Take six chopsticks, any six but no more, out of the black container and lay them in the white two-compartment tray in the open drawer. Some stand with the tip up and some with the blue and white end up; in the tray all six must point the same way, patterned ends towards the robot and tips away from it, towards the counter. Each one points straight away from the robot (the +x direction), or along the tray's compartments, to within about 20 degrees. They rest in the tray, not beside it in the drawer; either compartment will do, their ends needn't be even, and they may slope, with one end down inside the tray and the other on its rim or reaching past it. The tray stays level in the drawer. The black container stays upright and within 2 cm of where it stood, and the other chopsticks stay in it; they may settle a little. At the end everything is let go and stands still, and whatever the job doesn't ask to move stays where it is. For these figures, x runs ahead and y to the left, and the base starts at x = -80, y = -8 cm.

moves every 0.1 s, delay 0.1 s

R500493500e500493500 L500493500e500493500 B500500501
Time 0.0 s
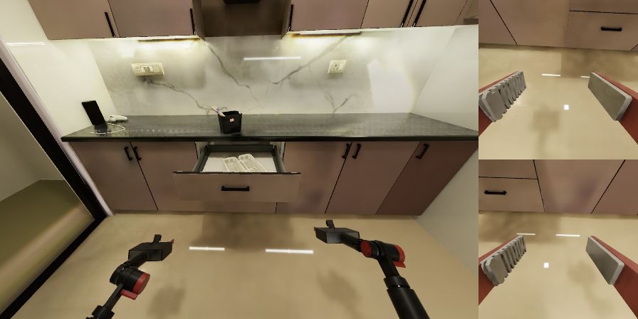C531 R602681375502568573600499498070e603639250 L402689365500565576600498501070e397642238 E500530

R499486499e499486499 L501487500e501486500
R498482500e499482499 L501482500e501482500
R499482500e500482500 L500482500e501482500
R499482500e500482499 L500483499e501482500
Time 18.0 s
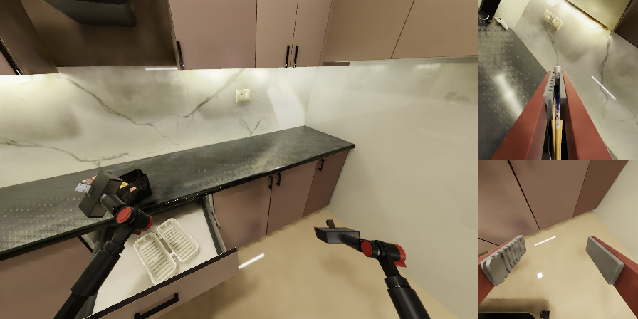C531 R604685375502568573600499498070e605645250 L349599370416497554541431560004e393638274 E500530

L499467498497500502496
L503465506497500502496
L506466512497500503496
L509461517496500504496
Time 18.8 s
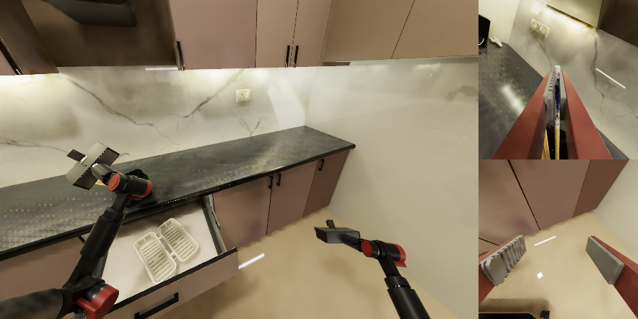C531 R604685375502568573600499498070e605645250 L355572376418503557548449572004e397626293 E500530

L529520499473513499496
L529531498471514502496
L528533498471515504496
L527536498472516506496
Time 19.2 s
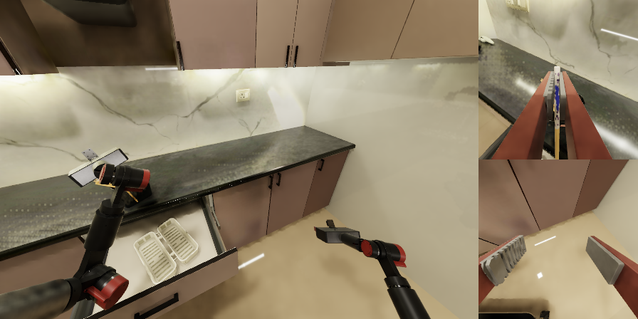C531 R604685375502568573600499498070e605645250 L367581375430528566563482575004e402622297 E500530

L527537497472517507496
L526539495472518508496
L526539495473519508496
L526539494473520508496
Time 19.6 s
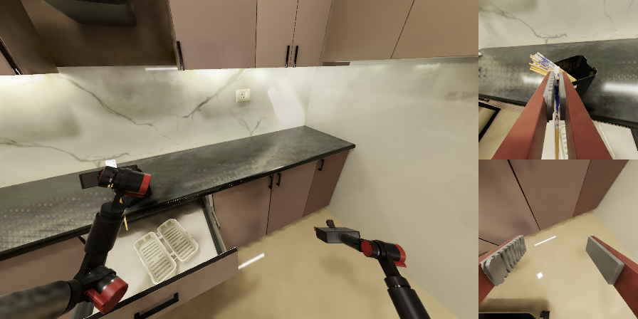C531 R604685375502568573600499498070e605645250 L378598373443548566581520555004e402623297 E500530

L526539493474522508496
L526538492475523508496
L526538492476524508496
L526537491477525507496
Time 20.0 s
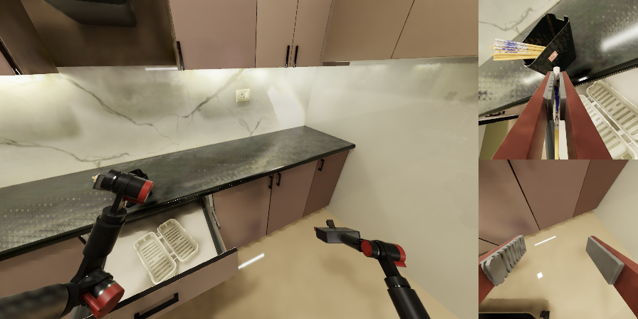C531 R604685375502568573600499498070e605645250 L389614369457566561588545514004e401624295 E500530

L526537489478526507496
L525536489479527507496
L525535489480527506496
L526533488481528505496
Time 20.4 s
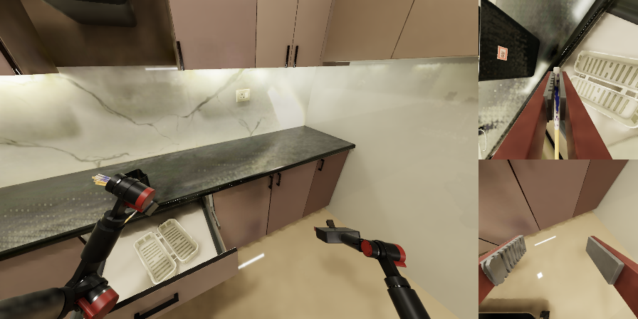C531 R604685375502568573600499498070e605645250 L400629365471580552578552464004e398625293 E500530

L526533487482530504496
L525532487483531503496
L525531487484531503496
L525529487486532502496
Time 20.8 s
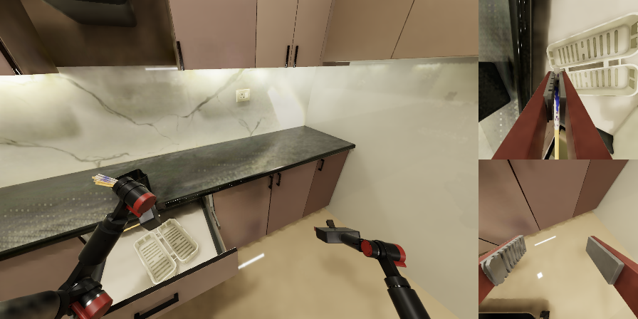C531 R604685375502568573600499498070e605645250 L411643359486591539547541422004e394626292 E500530

L524528487486532501496
L523528487488532499496
L524527488489533498496
L523527488490534497496
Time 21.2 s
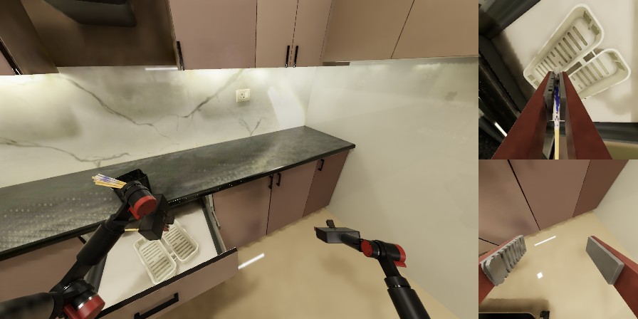C531 R604685375502568573600499498070e605645250 L421656354500597524502524403004e390626291 E500530

L523527488492534496496
L520527490494532496496
L519527492495531495496
L514528496496524495496
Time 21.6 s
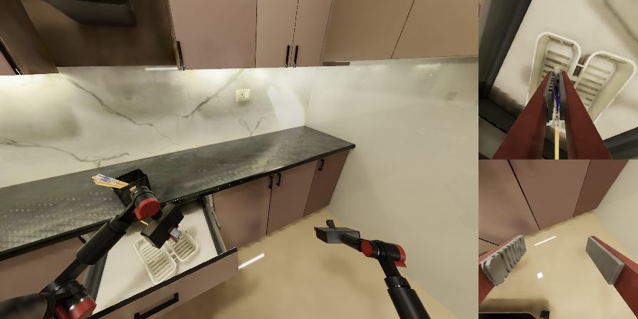C531 R604685375502568573600499498070e605645250 L430667349514599509454515412004e386625290 E500530

L510529498498519496496
L506524500499512497496
L503518501499506498496
L501509502
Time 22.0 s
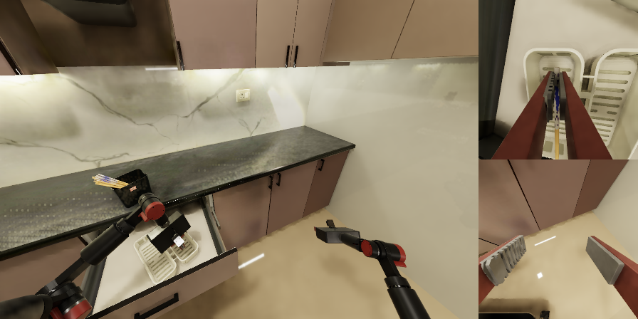C531 R604685375502568573600499498070e605645250 L434678349520598502435515425004e384625290 E500530

L500502501
hold
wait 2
L501509499
L502519499
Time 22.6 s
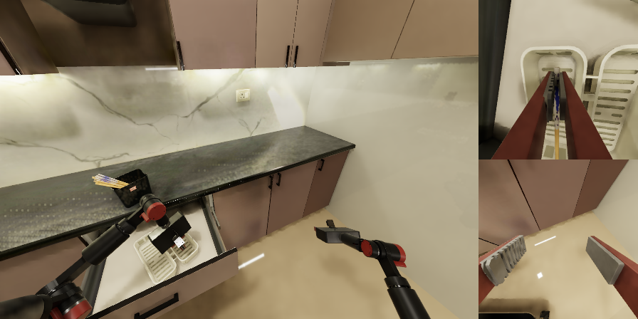C531 R604685375502568573600499498070e605645250 L434681349521598501434515426004e384626289 E500530

L502526498
L503527498500500501496
L502522498
L502517499
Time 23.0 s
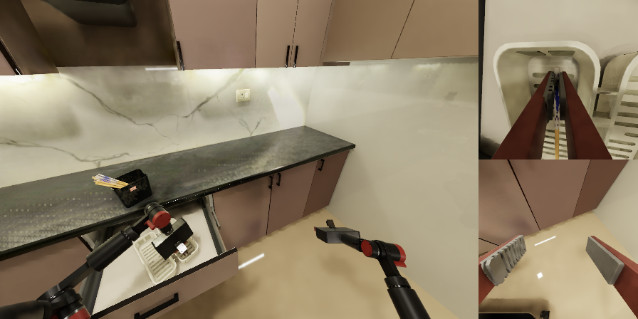C531 R604685375502568573600499498070e605645250 L435691348520598501434515426004e385628287 E500530

L501508499499499500514
L501502499499500500510
L500499500500500500505
hold
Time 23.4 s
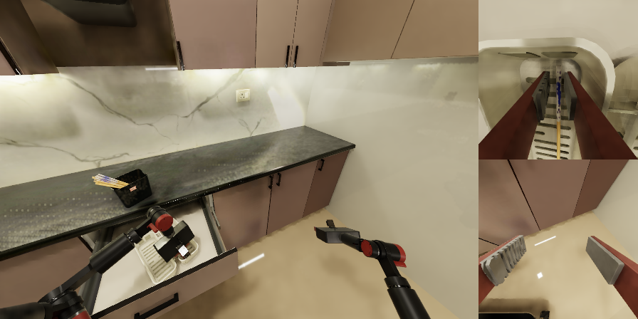C531 R604685375502568573600499498070e605645250 L435694348520598501434514426015e386629287 E500530

hold
hold
hold
hold
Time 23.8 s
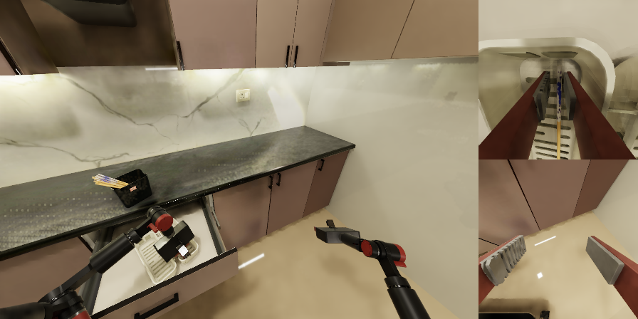C531 R604685375502568573600499498070e605645250 L435694348520598501434514426015e386629287 E500530

L500489500500500500504
L500477501
L497464503501496501506
L494456504502491502500
L487458508504480506500
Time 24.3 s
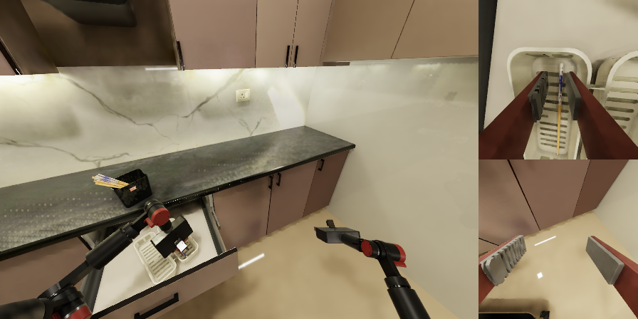C531 R604685375502568573600499498070e605645250 L435683348519598502438513423020e386627288 E500530

L481463511506470508500
L480468512508467507500
L479472511509467507500
L480475511510467505500
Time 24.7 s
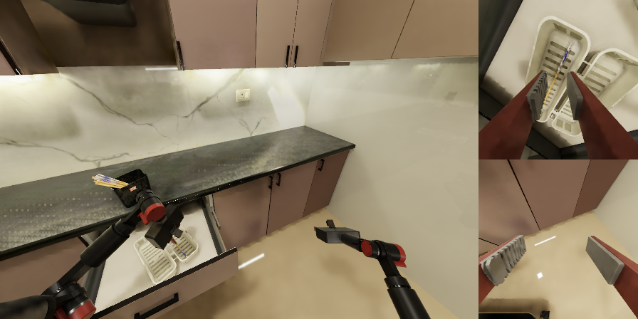C531 R604685375502568573600499498070e605645250 L426668353504598517476517405021e388627290 E500530

L480476511512467504500
L480477510514468503500
L481478509515468502500
L480479509516469500500
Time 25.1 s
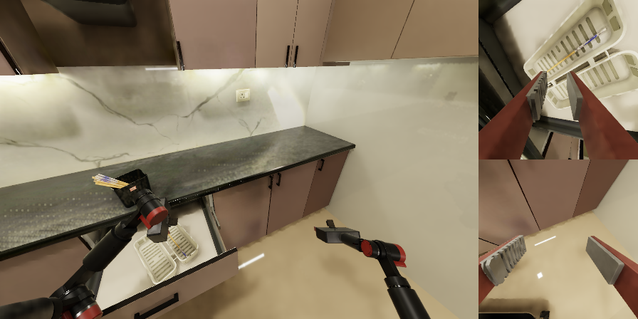C531 R604685375502568573600499498070e605645250 L418658357487593533523536409021e392629289 E500530

L480479509517470499500
L479479509519470497500
L480479508520471496500
L479480507521472495500
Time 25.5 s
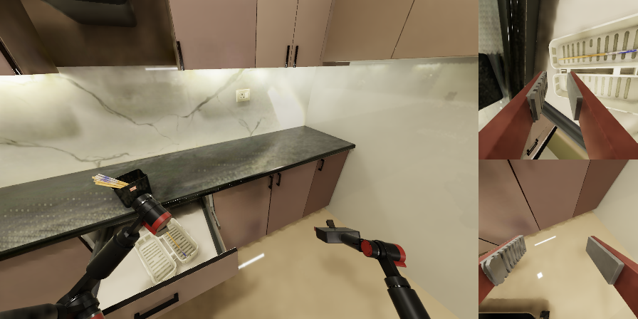C531 R604685375502568573600499498070e605645250 L409649361471583547560554442021e396632286 E500530

L479480507522473494500
L478480507524474493500
L477480507525475492500
L477481506525477491500
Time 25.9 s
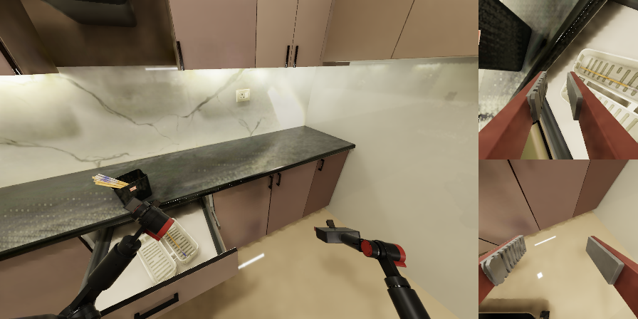C531 R604685375502568573600499498070e605645250 L400641365457568559581558491021e399636281 E500530

L476480505526478490500
L475480505527480489500
L475480504528482489500
L473480503529483488500
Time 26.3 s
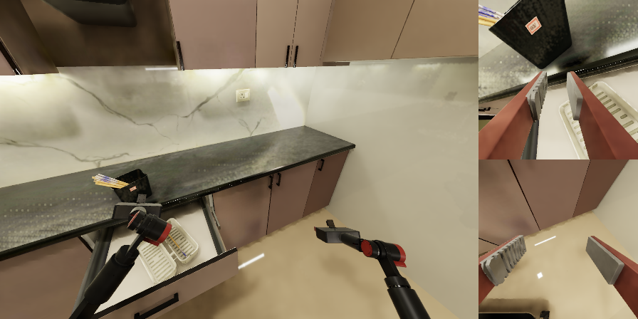C531 R604685375502568573600499498070e605645250 L390632368447551568585537538021e401640274 E500530

L472480503530484486500
L470480503530487485500
L469480503530488485500
L467480502530490484500
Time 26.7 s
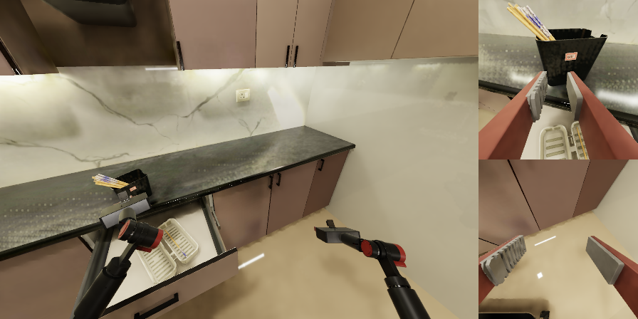C531 R604685375502568573600499498070e605645250 L378623370441532574576493564021e400643265 E500530

L465479502531492484500
L463481503530494484500
L463482504528496484500
L465486507521497487500
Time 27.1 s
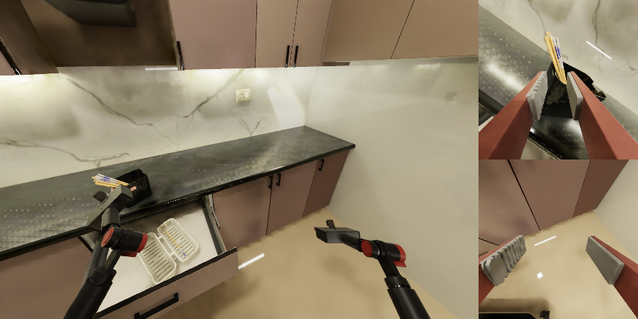C531 R604685375502568573600499498070e605645250 L363614372438513577560445558021e398645258 E500530

L468490511515499491500
L477494513509500495500
L485498512503500498500
L494499507
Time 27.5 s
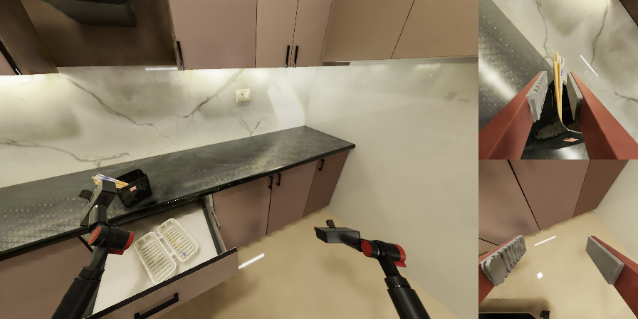C531 R604685375502568573600499498070e605645250 L352611376438506578552428547021e394644258 E500530

L498499501
hold
hold
L498501504501499501493
L497502507502497501492
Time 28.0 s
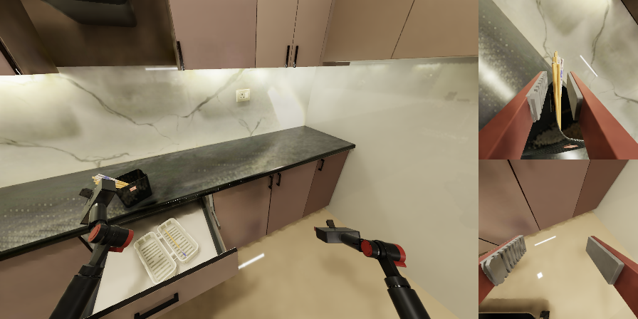C531 R604685375502568573600499498070e605645250 L351611378438506578551428546020e394644259 E500530

L494502509502497501495
L492502510502498501500
L491501510
L492499509
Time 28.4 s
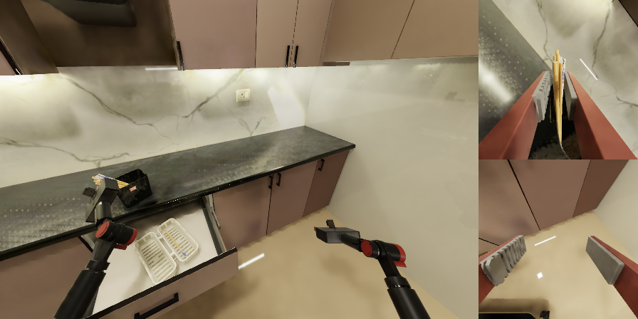C531 R604685375502568573600499498070e605645250 L348613382435503576550427546015e394643262 E500530

L496498505
hold
hold
hold
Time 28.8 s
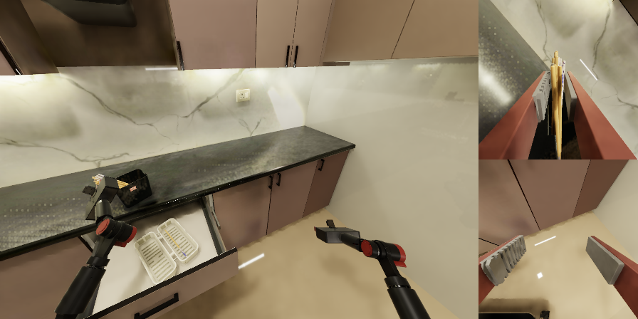C531 R604685375502568573600499498070e605645250 L347612383435503576551427546015e394643263 E500530

L500500500500500500491
L500500500500500500491
hold
hold
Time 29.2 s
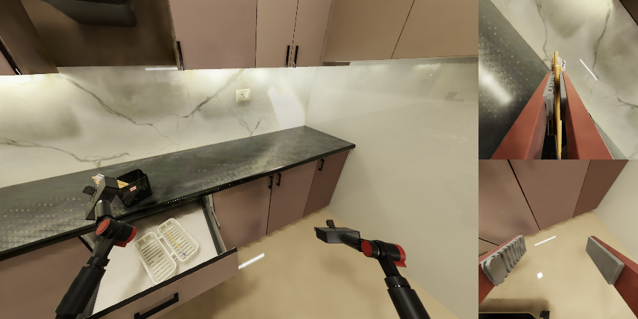C531 R604685375502568573600499498070e605645250 L347612383435503576550427546004e393643263 E500530

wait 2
L498496498
L495492496
L492488494
L490485492
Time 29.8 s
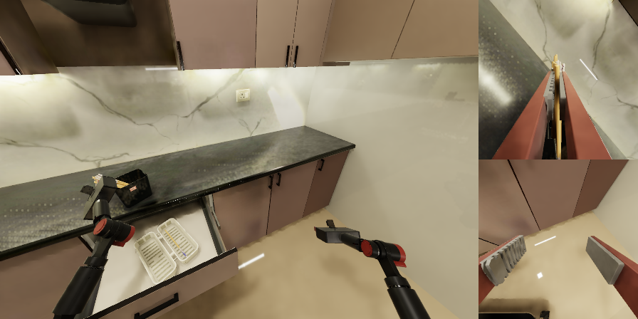C531 R604685375502568573600499498070e605645250 L346611383435503576551427546004e392642263 E500530

L489485492500500500496
L490486493
L495492496
L498498499
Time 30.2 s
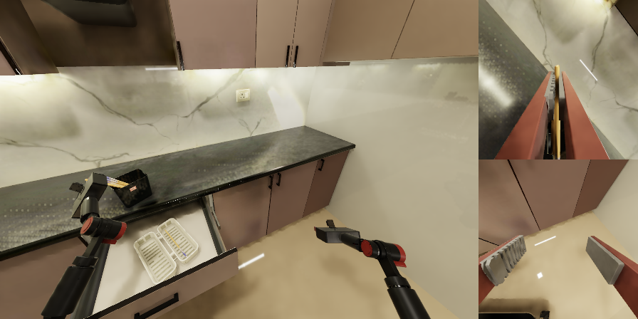C531 R604685375502568573600499498070e605645250 L342605380435503576551427546003e389642263 E500530

L499500500
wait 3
L497491492
L494483485
L493474487501499497498
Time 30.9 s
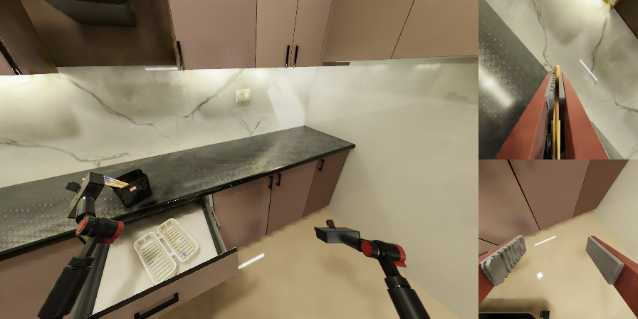C531 R604685375502568573600499498070e605645250 L340602377435503576551427546003e388641264 E500530

L493469492501498495498
L495463501502497493498
L496463508502497491498
L506475505497498485498
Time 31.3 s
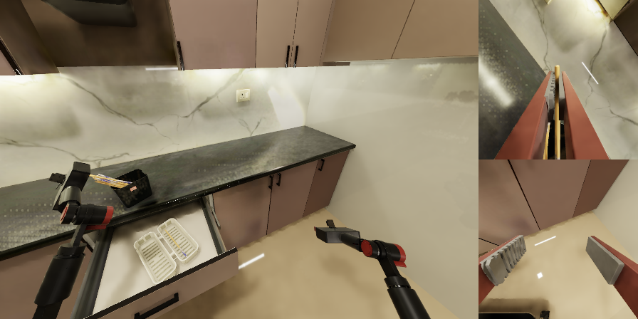C531 R604685375502568573600499498070e605645250 L337589375433507573543423547003e388637273 E500530

L517488500493499480498
L528511495487501481498
L533531490481504483498
L535545486478507486498
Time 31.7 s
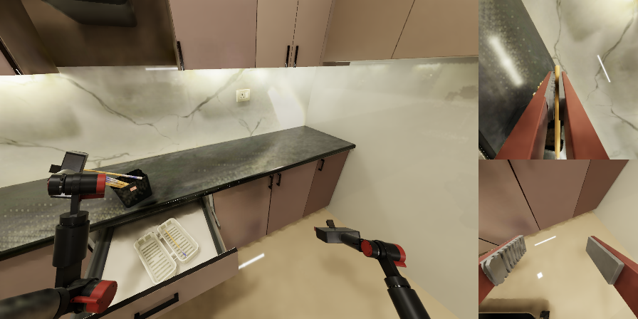C531 R604685375502568573600499498070e605645250 L345590374438536569523424560003e394626291 E500530

L535549484477508488498
L533554482476510490498
L532554482477513492498
L530557482478515493498
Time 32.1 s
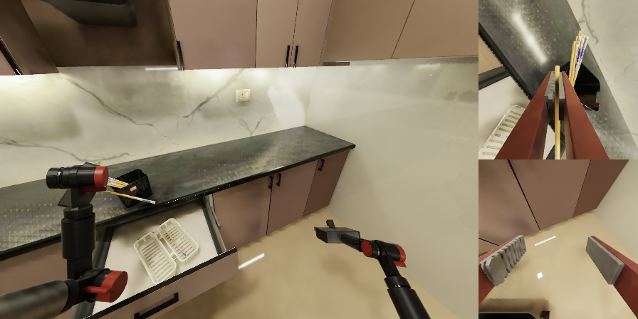C531 R604685375502568573600499498070e605645250 L359611367454567559523445580003e400624294 E500530

L529558483479516493498
L527559485480517493498
L526559486480518493498
L524560489481519492498
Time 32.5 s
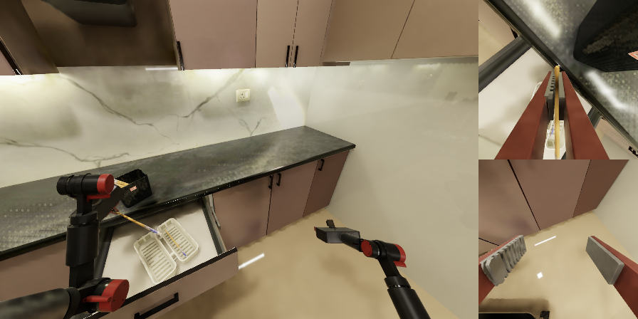C531 R604685375502568573600499498070e605645250 L371636360474586543540469586003e401628290 E500530

L521562493483520491498
L516560498486517491498
L512557502487515491498
L506548504491511494498
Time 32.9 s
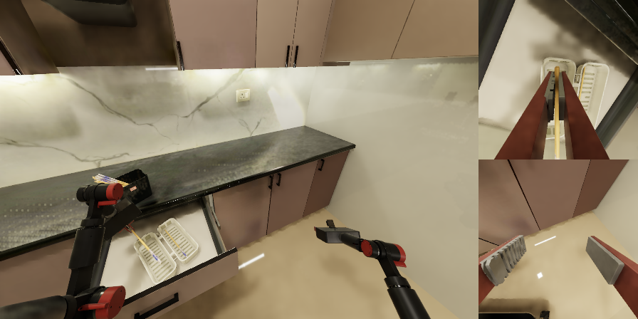C531 R604685375502568573600499498070e605645250 L380662358495597524560483578003e400631286 E500530

L502539505495506496498
L500528504497503498498
L499519502
L499509501
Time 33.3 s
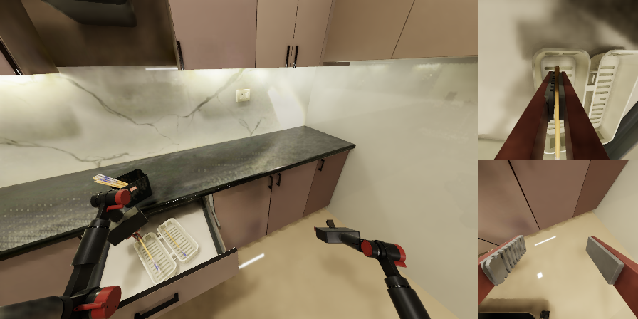C531 R604685375502568573600499498070e605645250 L381677359502599517566486574003e397631285 E500530

L500503500
hold
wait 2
L501509501500501499498
L501519502
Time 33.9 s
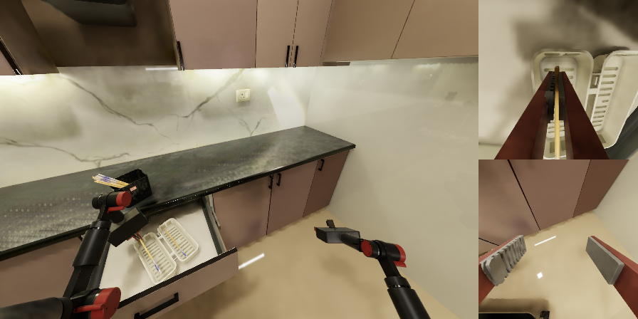C531 R604685375502568573600499498070e605645250 L381679360502598517566486574003e397632285 E500530

L501526501
L501527501
L501523501
L501518501
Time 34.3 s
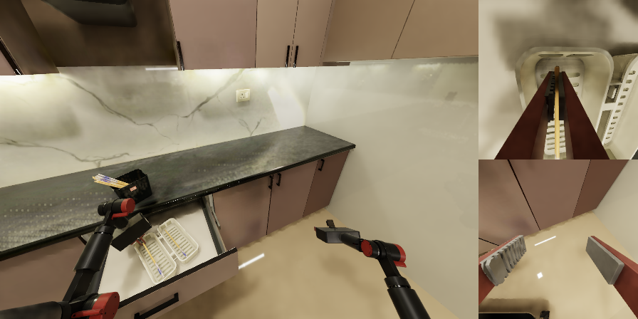C531 R604685375502568573600499498070e605645250 L380689360503598517566485573003e397633283 E500530

L500508500500501500514
L500501499500501500512
L500500500500500500506
hold
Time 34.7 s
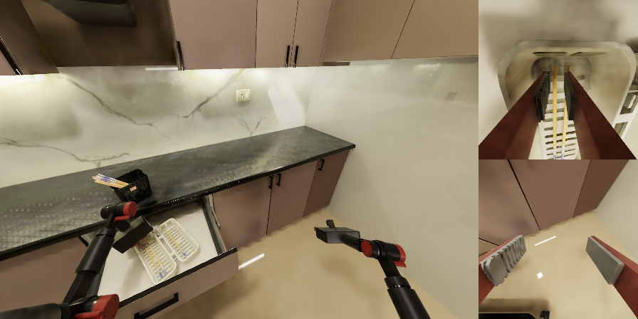C531 R604685375502568573600499498070e605645250 L381693360503599517567485573015e397634282 E500530

hold
hold
hold
hold
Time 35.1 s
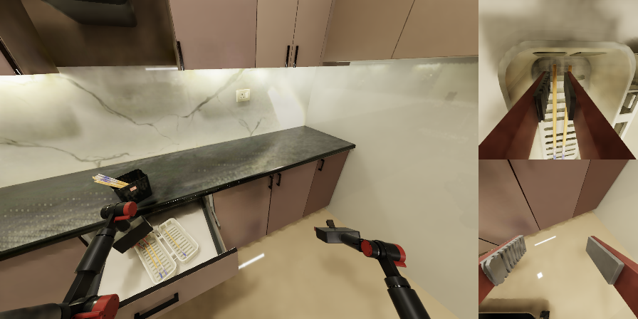C531 R604685375502568573600499498070e605645250 L381693360503599517567485573015e397634282 E500530

L501488500
L501477499
L500465498502498502507
L500457495504497505507
L497456495511494511500
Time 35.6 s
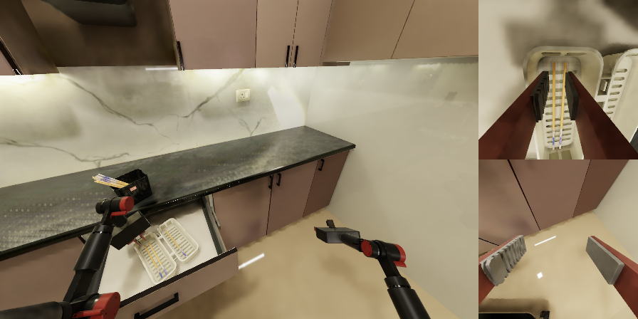C531 R604685375502568573600499498070e605645250 L381682360500598519566485574019e398634282 E500530

L494458496516491516500
L490464498518490517500
L486466502519490516500
L482468504521491515500
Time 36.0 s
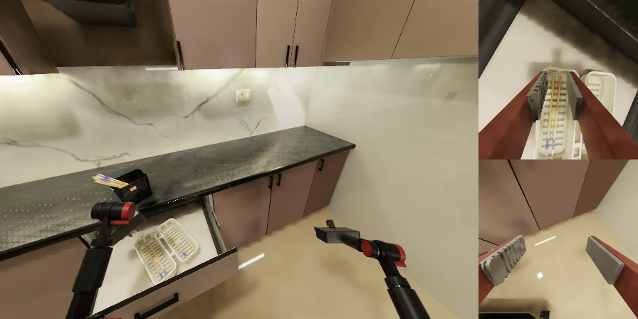C531 R604685375502568573600499498070e605645250 L377664359476588540559481578021e404639273 E500530

L480468506522492515500
L478468506522492514500
L477467507523493512500
L476464508525494510500
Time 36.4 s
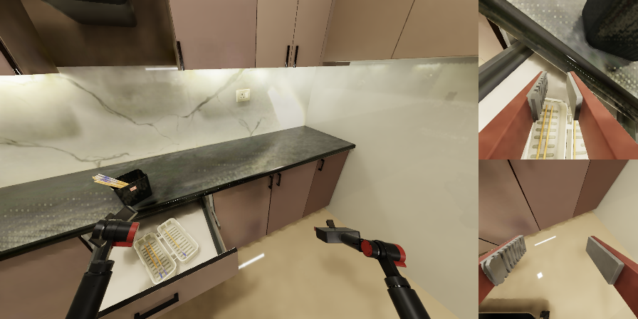C531 R604685375502568573600499498070e605645250 L368650363453563562554465576021e406645260 E500530

L475462508525495510500
L475455510526497508500
L475449511527499506500
L478448514524501503500
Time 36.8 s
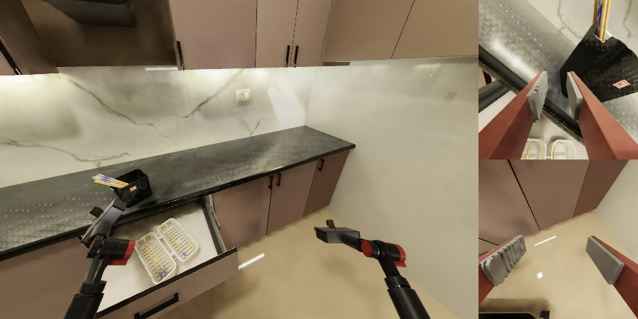C531 R604685375502568573600499498070e605645250 L358631367444529577555443561021e404647250 E500530

L481449516521503500500
L483461520515503499500
L484474522509502499500
L487486519504501499500
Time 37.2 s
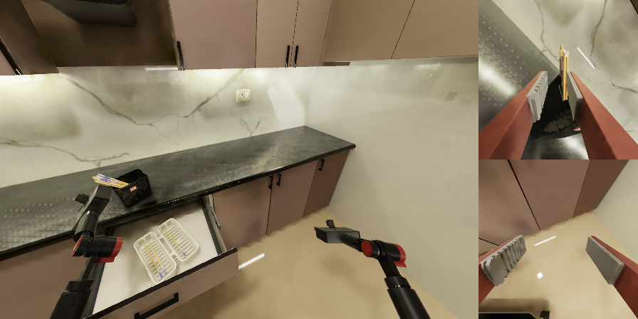C531 R604685375502568573600499498070e605645250 L350614375446508584556429542021e399646252 E500530

L490494515
L495498508
L499498503
hold
